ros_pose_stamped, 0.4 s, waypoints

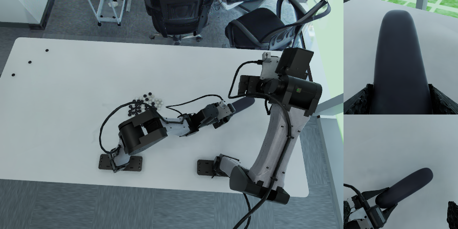R 274 -282 326, 50 -3 -86, -4 -100 1, 94. L 255 -256 101, 43 -82 -39, -88 -47 0, 52. Camera -28 -6 886, 31 1 -95, 6 -100 1
right_pose: {position: {x: 0.2737, y: -0.2817, z: 0.3256}, orientation: {x: 0.965, y: -0.015, z: 0.261, w: 0.012}}
right_gripper: {position: 0.0940}
left_pose: {position: {x: 0.2547, y: -0.2557, z: 0.1011}, orientation: {x: 0.713, y: -0.430, z: 0.475, w: 0.286}}
left_gripper: {position: 0.0516}

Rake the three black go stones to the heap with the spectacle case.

right_pose: {position: {x: 0.2737, y: -0.2817, z: 0.3257}, orientation: {x: 0.965, y: -0.015, z: 0.261, w: 0.012}}
left_pose: {position: {x: 0.3024, y: -0.2341, z: 0.0954}, orientation: {x: 0.738, y: -0.394, z: 0.483, w: 0.258}}
left_gripper: {position: 0.0113}
